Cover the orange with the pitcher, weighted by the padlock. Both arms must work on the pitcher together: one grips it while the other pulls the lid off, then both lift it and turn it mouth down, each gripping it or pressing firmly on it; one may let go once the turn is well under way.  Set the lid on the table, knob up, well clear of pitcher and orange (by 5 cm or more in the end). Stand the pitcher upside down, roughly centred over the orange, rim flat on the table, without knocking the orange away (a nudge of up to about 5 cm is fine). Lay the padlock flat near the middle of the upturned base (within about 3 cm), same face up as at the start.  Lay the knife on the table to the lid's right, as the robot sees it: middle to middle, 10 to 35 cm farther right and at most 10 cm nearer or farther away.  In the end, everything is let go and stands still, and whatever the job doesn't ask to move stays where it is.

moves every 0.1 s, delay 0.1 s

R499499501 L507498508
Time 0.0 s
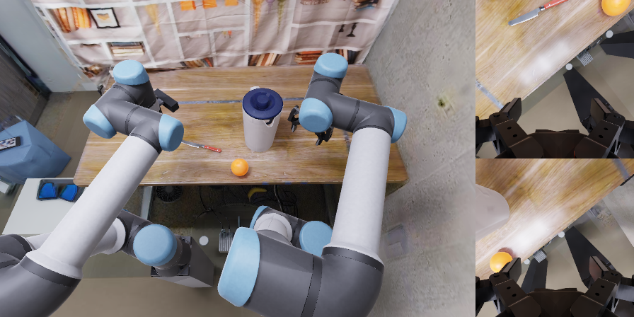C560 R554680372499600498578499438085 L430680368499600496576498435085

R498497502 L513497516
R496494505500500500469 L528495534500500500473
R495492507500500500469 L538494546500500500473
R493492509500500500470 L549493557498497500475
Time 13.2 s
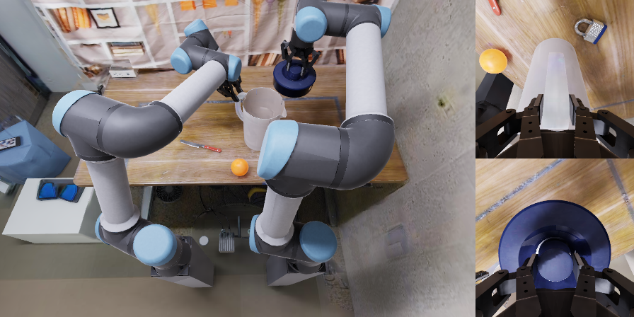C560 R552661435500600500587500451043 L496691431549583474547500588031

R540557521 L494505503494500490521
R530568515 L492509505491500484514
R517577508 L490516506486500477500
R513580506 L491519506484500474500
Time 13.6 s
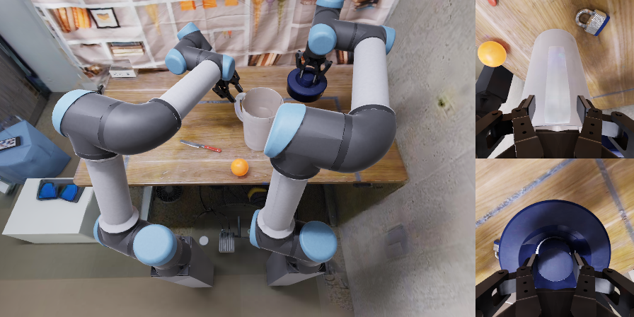C560 R566681442500600501587500451043 L495692431560573468548499588052

R507581503 L492523506483500472500
R505582502 L494524505484500472500
R503580501 L496525504484500473500
R502578501 L497525503485500474500
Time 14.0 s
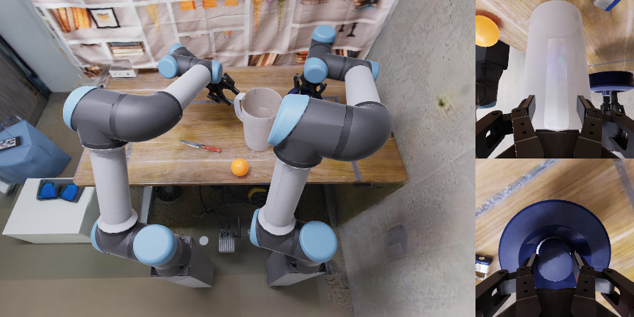C560 R569710444500600501587500451043 L492698433581540456548500588052

R501565500 L499523502486499477500
R500554499 L499521502488499479500
R500534499 L500519501489500482500
R500524499 L500518501490500483500
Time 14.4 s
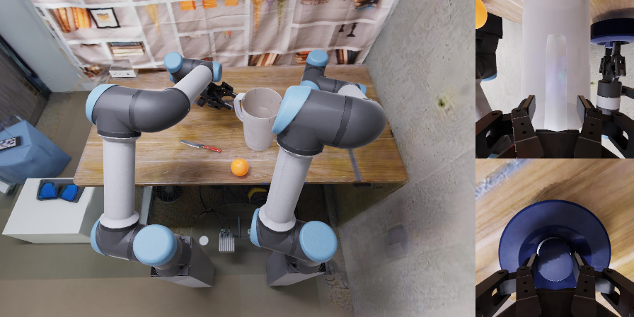C560 R570733444500600501587500451043 L492704433588508452548500588052

R500511499 L501518500490500484500
R500508498 L502518500491499484500
R499503498 L502515499493500488500
R499503499 L501512499495500492500
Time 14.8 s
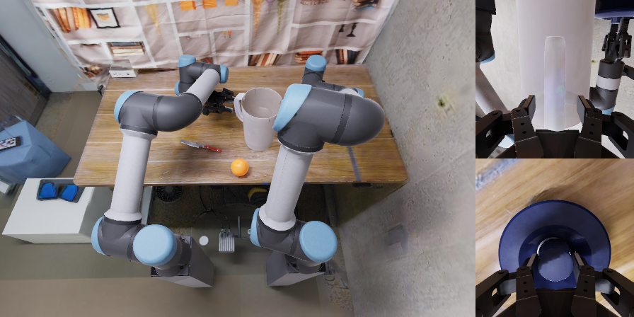C560 R570737444500600501587500451043 L493707433587484453548499588052

R499502499 L500508499497500497500
R499502499 L500507500
R499501499499500500514 L500506500
R499501499499500500513 L500506500
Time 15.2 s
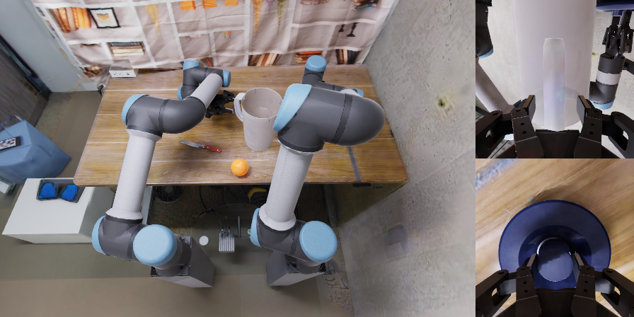C560 R570737444500600500587500451043 L493708433586479454547498588052

R499501500500500500513 L500507499
R499501500500500500508 L500507499
L500505500
L500504500
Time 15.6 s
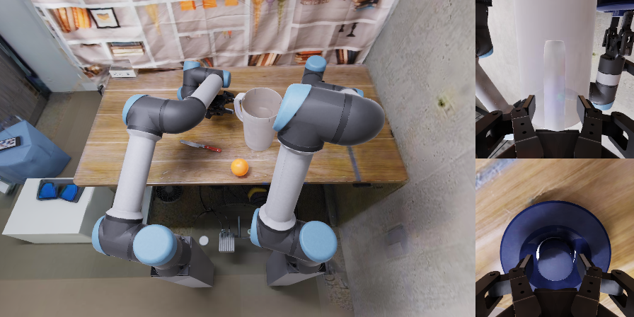C560 R570737444500600500587500451056 L493709433586479454547499588052

L500504500
L499504499
L499504500
L500503500
L500503500
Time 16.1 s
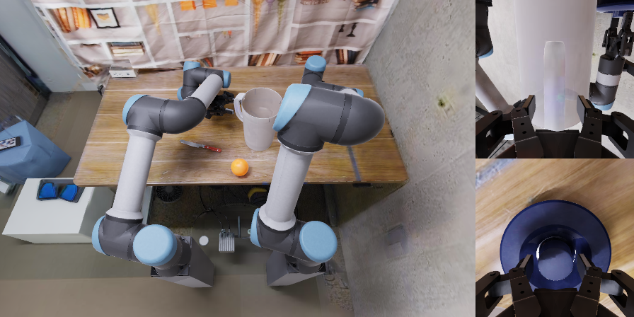C560 R570737444500600500587500451056 L493709433586479454547499588052

L499503499
L499503500
L499503500
L499502500
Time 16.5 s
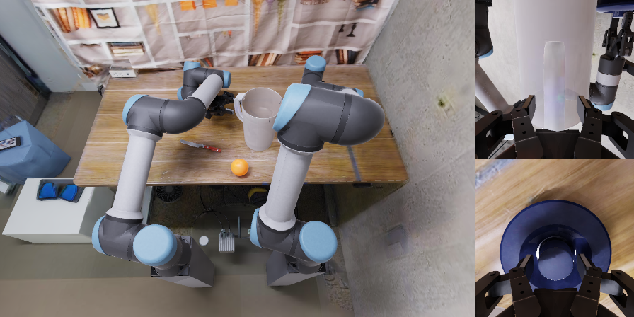C560 R570737444500600500587500451056 L493709433586479454547499588052

L499503499
L499503500
L499503500
L499502500
L499503499
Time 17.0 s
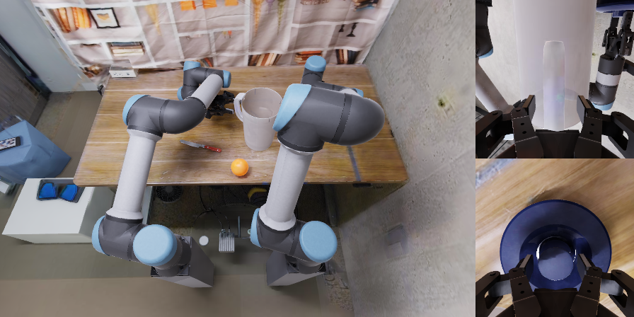C560 R570737444500600500587500451056 L493709433586479454547499588052

L499503499
L499503500
L499502500
L499502500
L499503499
L499502500
L499502500
hold
L499503499
L499503499
